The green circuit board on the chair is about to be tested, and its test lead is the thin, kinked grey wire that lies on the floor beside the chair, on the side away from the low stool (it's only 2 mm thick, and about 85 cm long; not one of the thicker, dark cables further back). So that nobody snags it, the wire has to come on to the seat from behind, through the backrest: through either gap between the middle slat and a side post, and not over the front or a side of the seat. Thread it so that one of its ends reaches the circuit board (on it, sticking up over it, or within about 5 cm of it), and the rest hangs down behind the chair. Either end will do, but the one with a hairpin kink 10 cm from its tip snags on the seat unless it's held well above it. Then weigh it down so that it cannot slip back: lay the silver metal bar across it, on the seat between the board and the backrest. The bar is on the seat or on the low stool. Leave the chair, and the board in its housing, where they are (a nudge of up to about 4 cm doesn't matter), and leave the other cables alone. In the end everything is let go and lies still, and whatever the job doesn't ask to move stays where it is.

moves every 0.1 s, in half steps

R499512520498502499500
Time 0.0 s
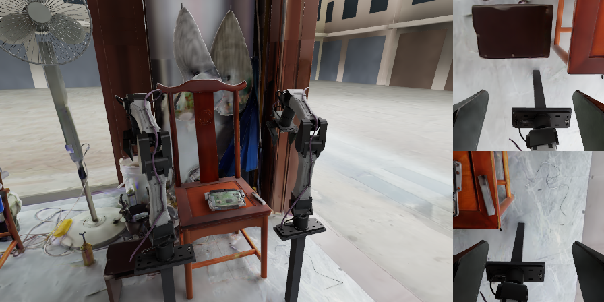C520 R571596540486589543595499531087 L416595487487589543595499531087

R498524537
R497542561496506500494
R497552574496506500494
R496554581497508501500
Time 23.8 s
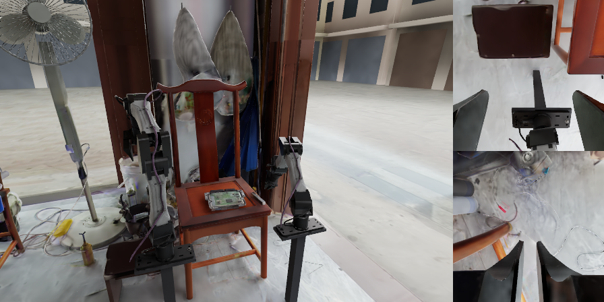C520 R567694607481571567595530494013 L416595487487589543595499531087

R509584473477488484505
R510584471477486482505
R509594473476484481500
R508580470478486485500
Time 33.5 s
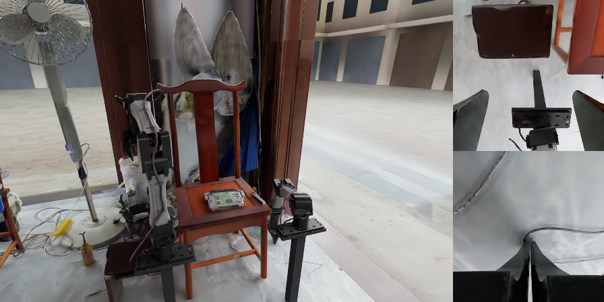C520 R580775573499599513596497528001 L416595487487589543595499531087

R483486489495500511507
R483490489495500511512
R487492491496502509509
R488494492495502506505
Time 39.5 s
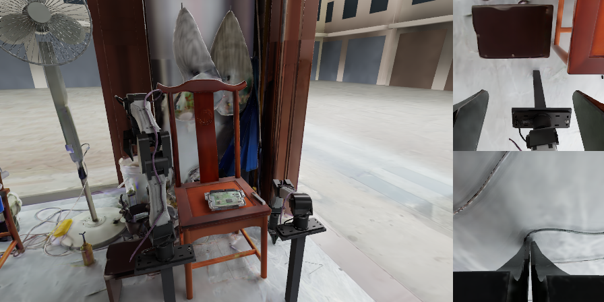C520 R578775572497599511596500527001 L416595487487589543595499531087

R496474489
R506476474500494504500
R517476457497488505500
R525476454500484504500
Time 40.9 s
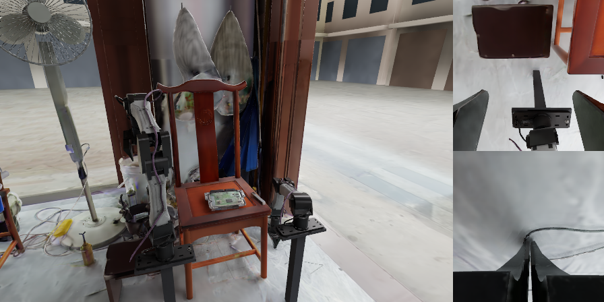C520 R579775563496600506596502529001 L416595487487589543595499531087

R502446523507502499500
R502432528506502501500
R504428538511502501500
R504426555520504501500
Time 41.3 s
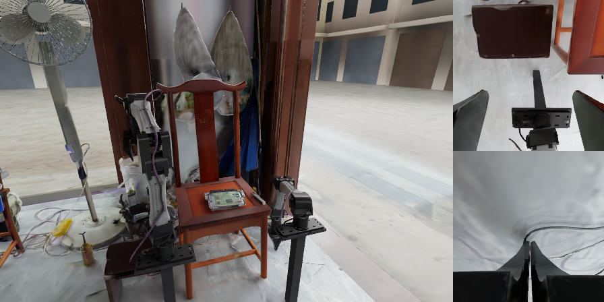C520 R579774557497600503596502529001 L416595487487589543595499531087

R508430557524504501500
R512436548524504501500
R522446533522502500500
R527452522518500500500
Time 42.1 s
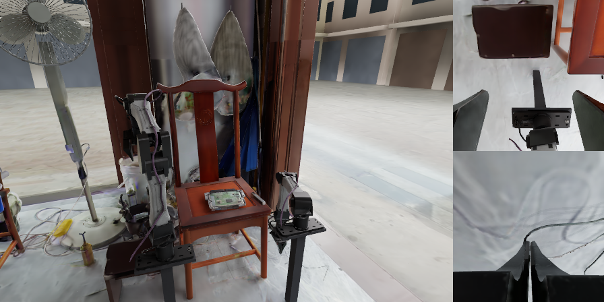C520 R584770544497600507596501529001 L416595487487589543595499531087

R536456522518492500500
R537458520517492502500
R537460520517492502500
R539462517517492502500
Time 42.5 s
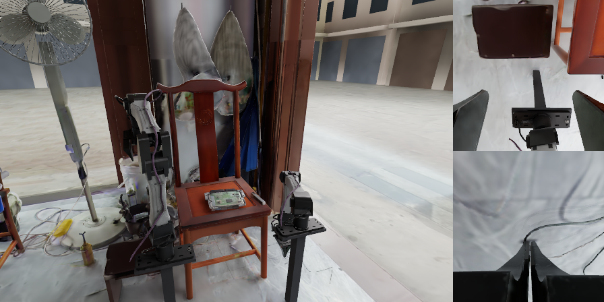C520 R588769537496600508595501531001 L416595487487589543595499531087

R529462532517492502500
R527462536517492502500
R524462536517492502500
R527462531515494501500
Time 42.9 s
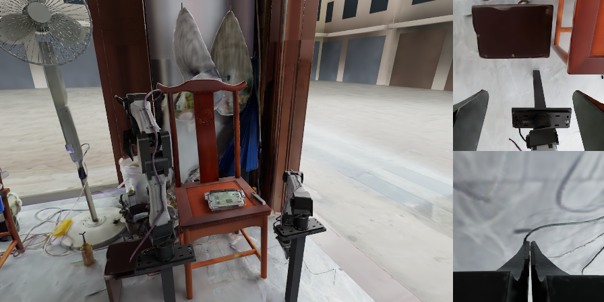C520 R591769534496599510594501533001 L416595487487589543595499531087

R524464536515494501500
R522466537513494500500
R521468539513494500500
R521468535513496500500
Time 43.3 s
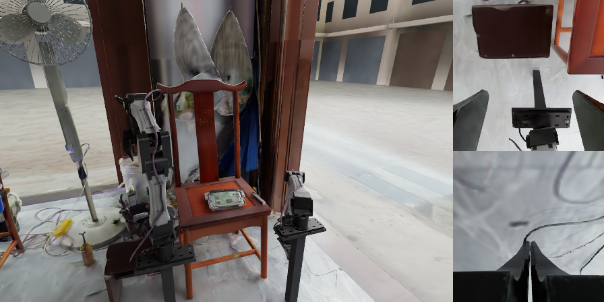C520 R592769532496599511594500534001 L416595487487589543595499531087

R520468532513496502500
R516476535511498501500
R514482540511498501500
R511482541511498501500
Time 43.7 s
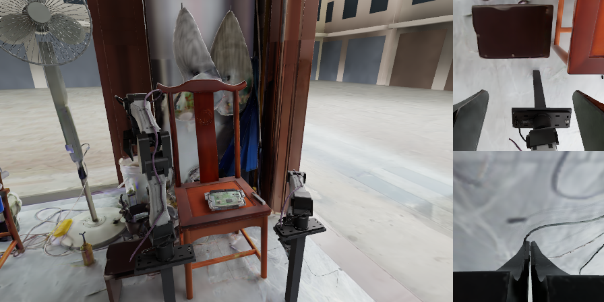C520 R593769531496599511594500535001 L416595487487589543595499531087

R510482534508498502500
R510482534508498502500
R511482532508498502500
R510482529506498501500
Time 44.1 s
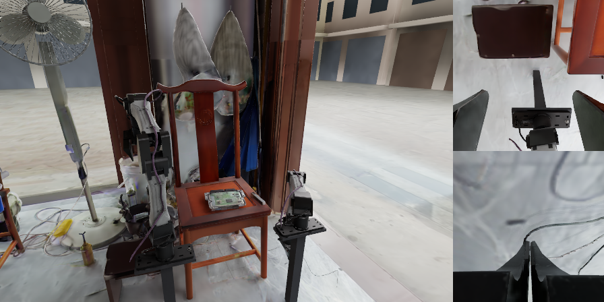C520 R593769531496599512594500535001 L416595487487589543595499531087

R510482529506498501500
R510482529506498501500
R507482530506498501500
R506484529506500501500
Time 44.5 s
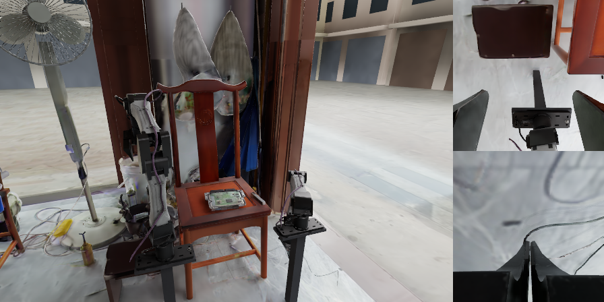C520 R594768534495599514593500536001 L416595487487589543595499531087

R503488521
R501494507
hold
R499502493
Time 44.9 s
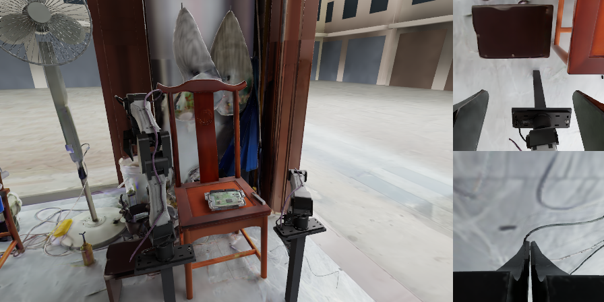C520 R595766536495599516593500536001 L416595487487589543595499531087

R499502493
R498502495
R498502495
R498502495
R500502496
R500502496
R500502496
R500500496
R500500496
R500500496
R500500496
R500502496
R500500496
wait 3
R498510499500498500490
R498520499
R499528502
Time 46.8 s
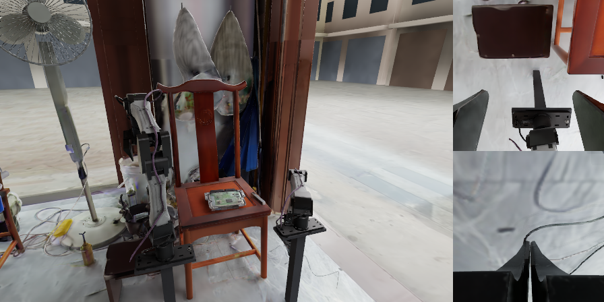C520 R595767538495598517594499535001 L416595487487589543595499531087

R495536496
R491538478494500499514
R490534466491500500508
R491526464491500500515
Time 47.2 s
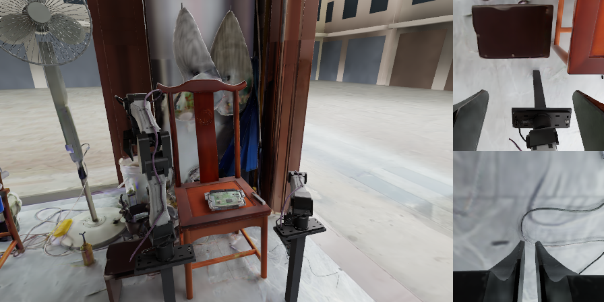C520 R596769540495598518594498535011 L416595487487589543595499531087

R493520470493500501507
R492500476494500499507
R491484478
R489456486494506499500
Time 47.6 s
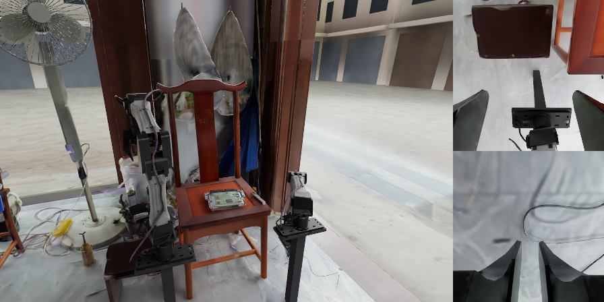C520 R595769538495599516594499535018 L416595487487589543595499531087

R491428505496512500500
R492438539501528498500
R491462556504540497500
R486488551501550498500
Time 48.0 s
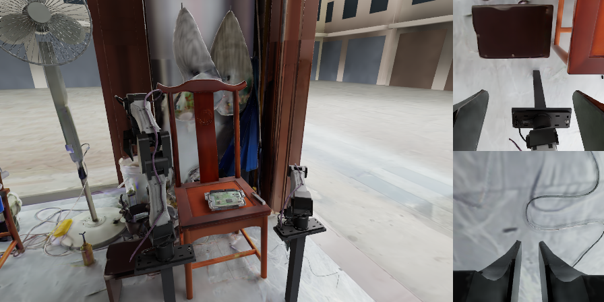C520 R594761542495598517597501523018 L416595487487589543595499531087

R484498537495556497500
R487500531492558498500
R487502531493560496500
R487504527493560496500
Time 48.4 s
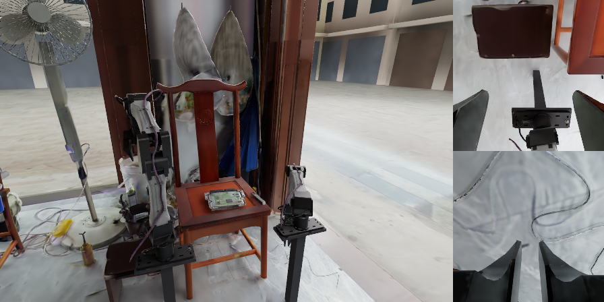C520 R593760550498598517600502500018 L416595487487589543595499531087

R485506522490560497500
R484510519490560497500
R483514516490560497500
R482518509488560497500
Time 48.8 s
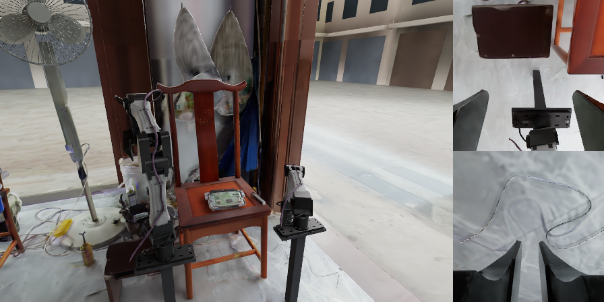C520 R591758560502598518595503469018 L416595487487589543595499531087

R481524502486560497500
R483528494486558497500
R486530488486552497500
R486528484486544497500
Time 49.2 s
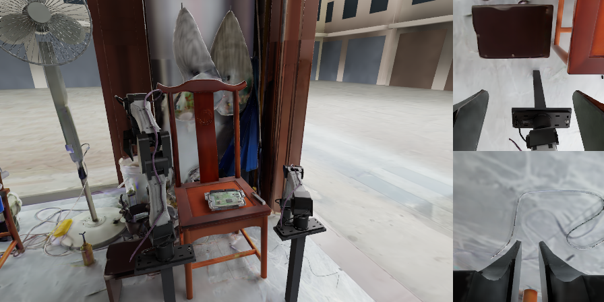C520 R590758565505599515584504445018 L416595487487589543595499531087

R488528479487530496500
R489526477488526497500
R488528479489524495500
R488528483489526495500
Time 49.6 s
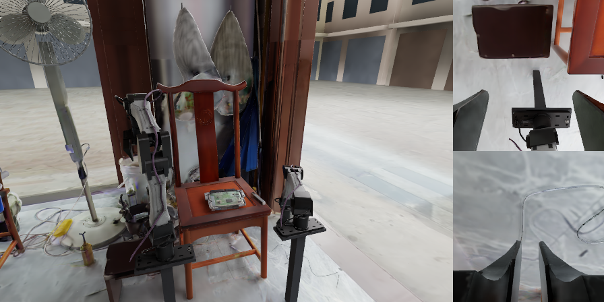C520 R589758567506599512576504435018 L416595487487589543595499531087

R491528482490520493500
R492528480491518496500
R492528480491518496500
R494528477491512496500
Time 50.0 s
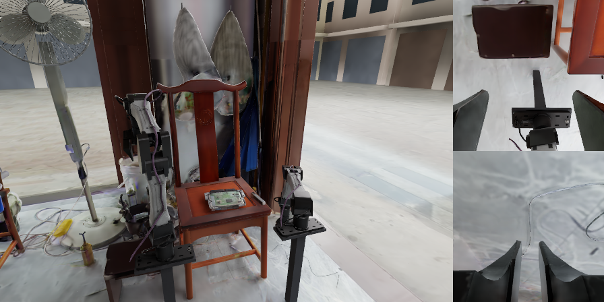C520 R588758569506599511570504428018 L416595487487589543595499531087

R493528474492508494500
R494528471490504493500
R495528473492502494500
R495528473492502494500
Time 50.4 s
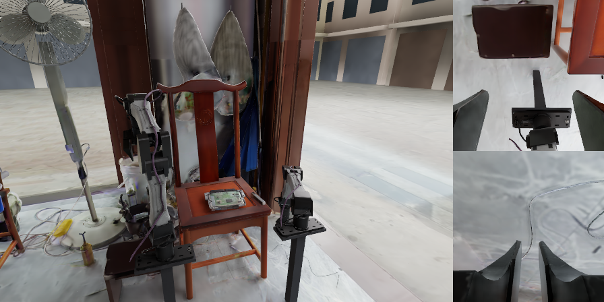C520 R588758569506599510568503427018 L416595487487589543595499531087

R495528473492502494500
R494524475494500495500
R497514483495500496500
R502504496
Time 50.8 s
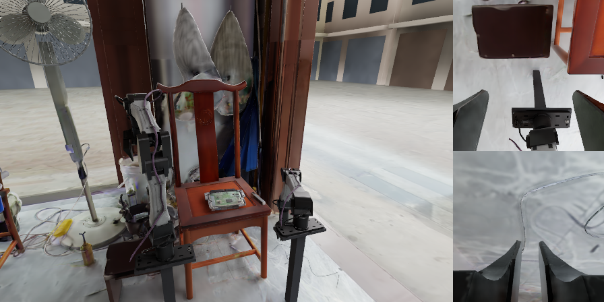C520 R587762565509599507568499427018 L416595487487589543595499531087

R503498504
R503498504
R501498503
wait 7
R496508505499496502500
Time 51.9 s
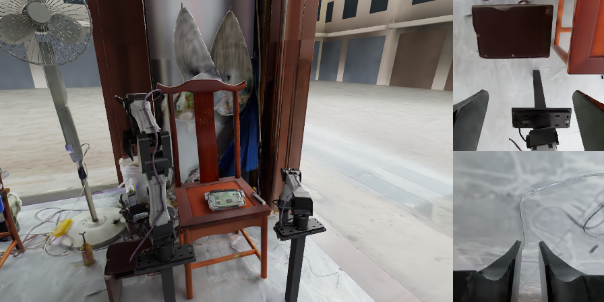C520 R588762565510599506568498426018 L416595487487589543595499531087

R490518506499492502500
R486528506499488502500
R478538494496486503500
R479542483492486503500
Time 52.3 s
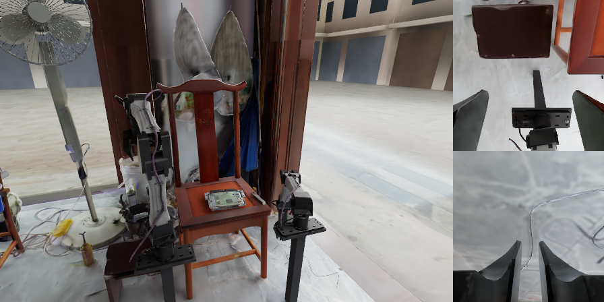C520 R587765569510599509569500428018 L416595487487589543595499531087

R482542482491486505500
R487540485494490504500
R492534485494492504500
R490528484494492504500
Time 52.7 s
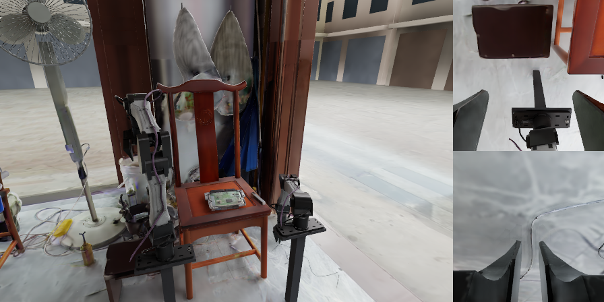C520 R586771568509599508571499430018 L416595487487589543595499531087

R492524485496494505500
R491522487496494505500
R490516488496494505500
R490516488496494503500
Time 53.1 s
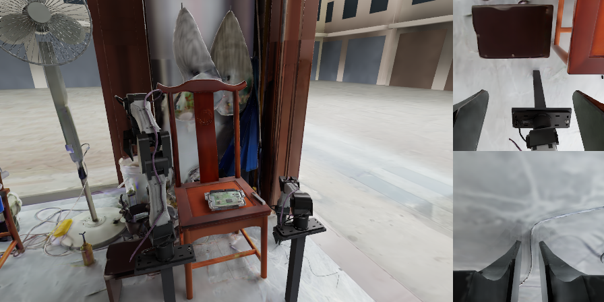C520 R586773568509599508571499430018 L416595487487589543595499531087

R491516487496494503500
R491518487496494503500
R491518487496494505500
R490516488496494505500
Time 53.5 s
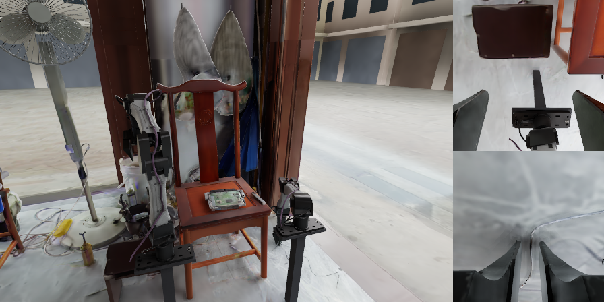C520 R586775568509599508571499430018 L416595487487589543595499531087

R490512488496494505500
R490510488496494503500
R491508487496494503500
R491508487496494505500
R491508487496494505500
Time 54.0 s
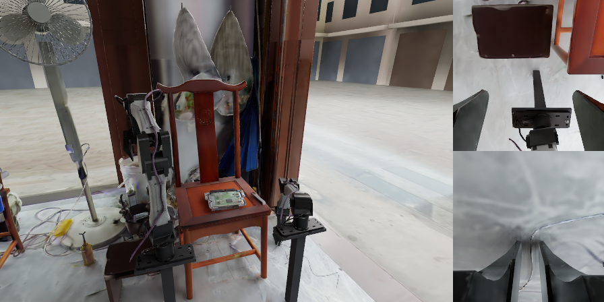C520 R586775568509599508571499430018 L416595487487589543595499531087

R491508487496494505500
R493508488496494503500
R493506488
R493506488
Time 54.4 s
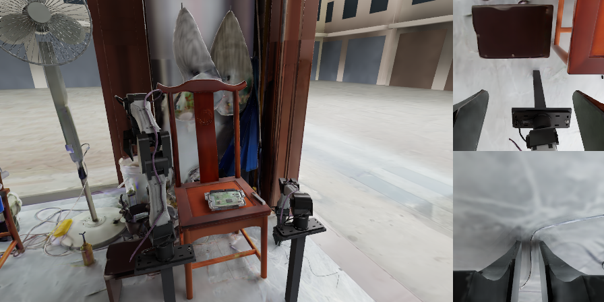C520 R586775568509599507573499431018 L416595487487589543595499531087

R493506488
R493506488
R495506488497500501495
R495506488497500501495
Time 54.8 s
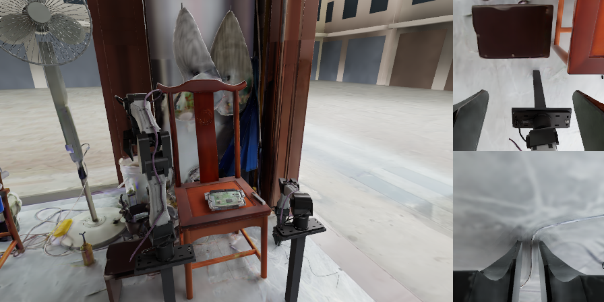C520 R586775568509599508573499432017 L416595487487589543595499531087

R496506489497500501494
R499506488497502501495
R499506488497502501495
R499506488497502501495
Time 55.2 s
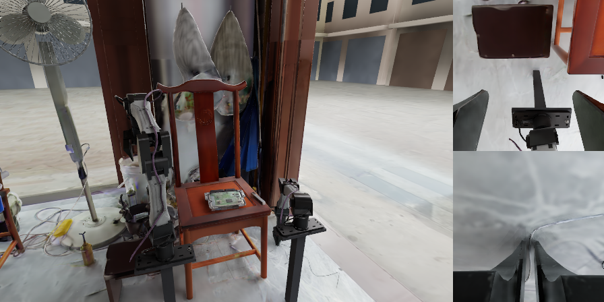C520 R585775568509599507574498432007 L416595487487589543595499531087

R500506491499502502495
R497506492499502502495
R496506494
R496506494
R496506494
R496506494501504503507
R496506494
R496506494
R496506494
R496506494
R496506494
R496506494
R496506494
R496506494
R496506494
R496506494
R496506494
R496506494
R496506494
R496506494
R496506494
R496506494
R496506494
R496506494
R496506494
R496506494
R496504494
R496502494
R496500494
R496498494
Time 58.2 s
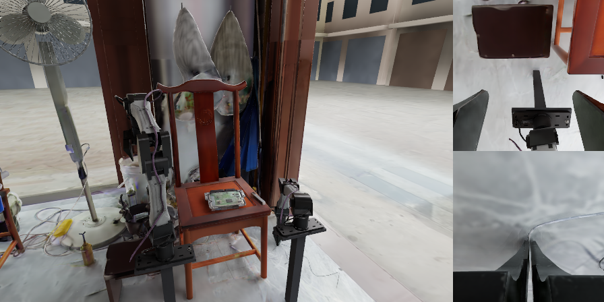C520 R586775567509599507574498433002 L416595487487589543595499531087

R496492494
R496488494
R495476496
R498466499
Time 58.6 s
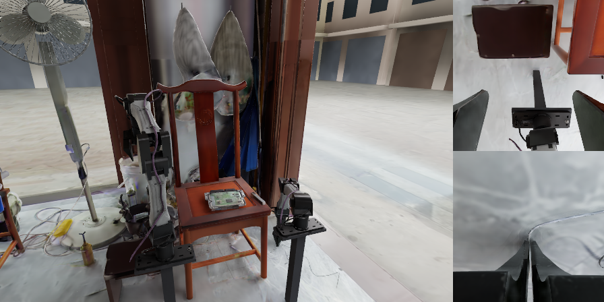C520 R585775564508600505574498433002 L416595487487589543595499531087

R499452506
R505438527504504500500
R508438548512504499500
R510438574517504497500
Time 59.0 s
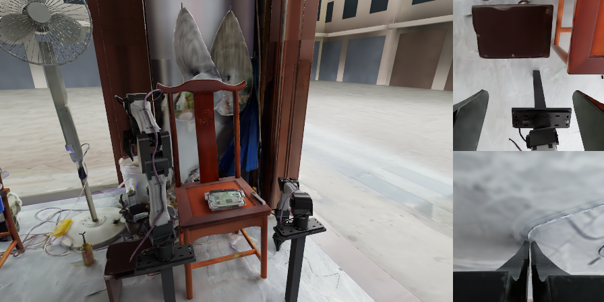C520 R584775555506600497575493434002 L416595487487589543595499531087

R514440585520504496505
R514444585520504496500
R513446582520506496500
R513446582520504496500
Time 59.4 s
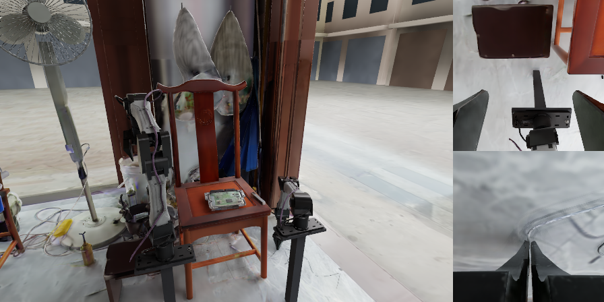C520 R584773557507600499575494434002 L416595487487589543595499531087

R513450578520504496500
R511460559515504496500
R509478536510504498500
R507496512504504500500
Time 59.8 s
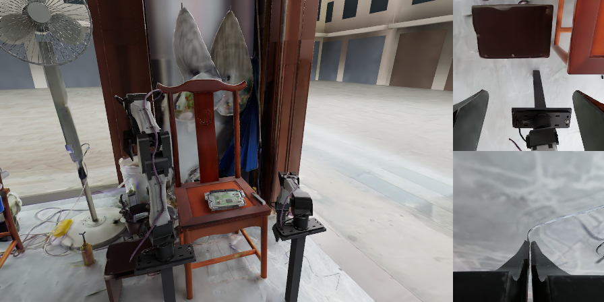C520 R584767567507600506574499433002 L416595487487589543595499531087

R506506496
R503506495
R503506495
R503506499
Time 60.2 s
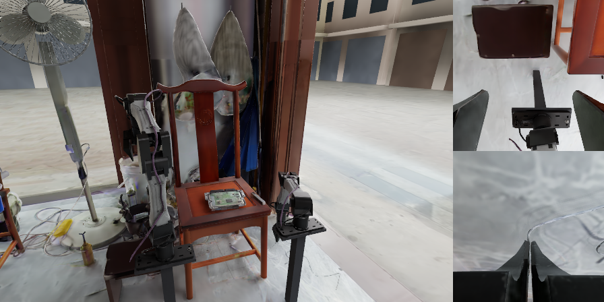C520 R584767566507600506574499433002 L416595487487589543595499531087

R503504499
R503504499
R501504498
R502504496
R502504496
R502504496
R502504496
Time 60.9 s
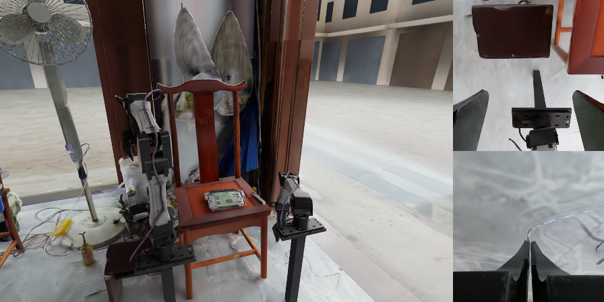C520 R584767567507600507574499432002 L416595487487589543595499531087

R499504497
R499504497
R499504497
R499504497
R499490497
R500474500
R500446500
R499418506
R498376541512500499500
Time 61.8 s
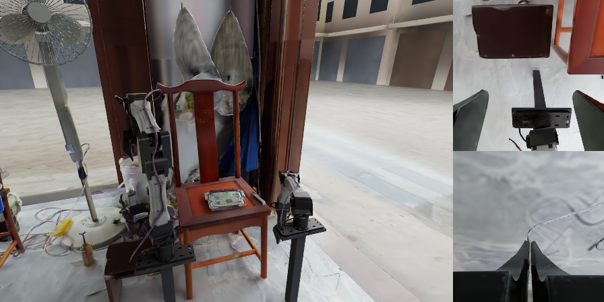C520 R584763561507600502574496432002 L416595487487589543595499531087

R495350573521498502500
R491348596530498503500
R485358608538498505500
R478370600539496508500
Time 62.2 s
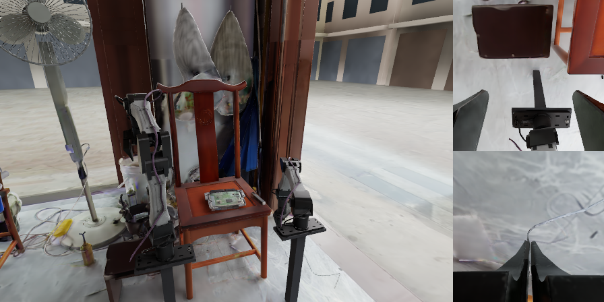C520 R585745572507599513574504432002 L416595487487589543595499531087

R471374591538494510500
R469370587539494510500
R466362592543492512500
R461352592546490511500
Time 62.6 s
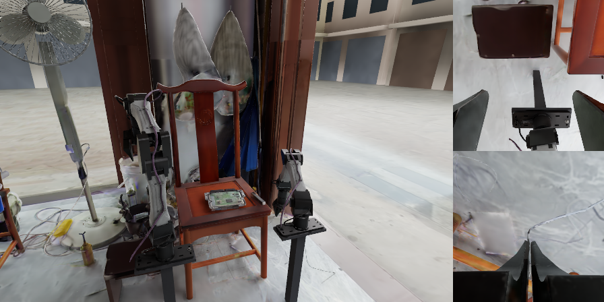C520 R583728583503596529574517435002 L416595487487589543595499531087

R459346593548490512500
R454342584548488512500
R452340579548488512500
R452338570548488510500
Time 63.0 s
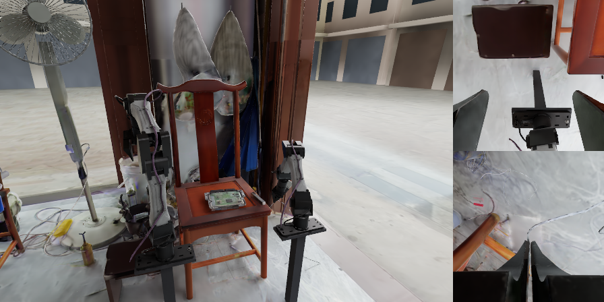C520 R580709593499589546574532441002 L416595487487589543595499531087

R450336565548486510500
R450332556548486510500
R457370546538488510500
R457366542540488509500
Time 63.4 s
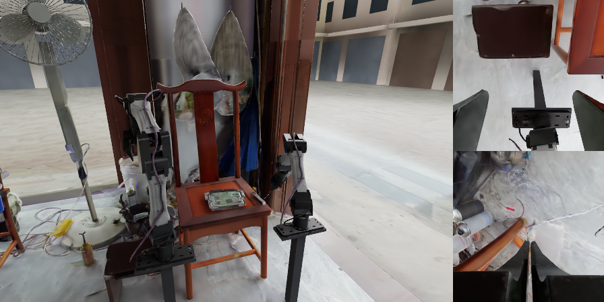C520 R576691599494580560575543450002 L416595487487589543595499531087

R456360534542486509500
R451340527547484509500
R457358533542486509500
R456348532545486509500
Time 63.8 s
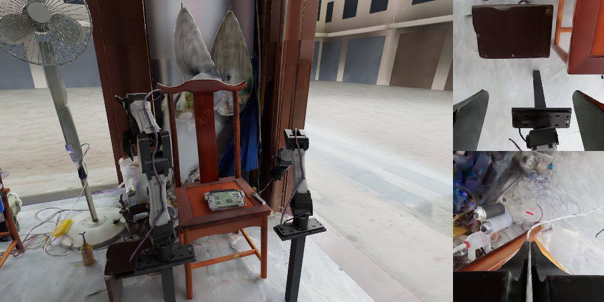C520 R573676601490571570575551459002 L416595487487589543595499531087

R454346522547486509500
R450334507549484509500
R456358512543484508500
R456346512547484508500
